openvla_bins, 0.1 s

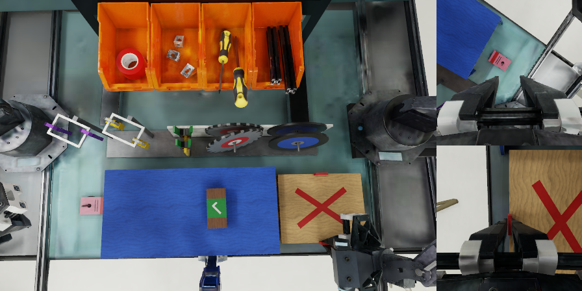R 258 229 586, -37 16 92, -2 -99 16, 6. L -341 141 421, 13 37 92, -82 56 -11, 32. Camera 682, 2 -16 -99

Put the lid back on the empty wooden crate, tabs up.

128 128 130 128 128 128 0 128 128 128 128 128 128 142
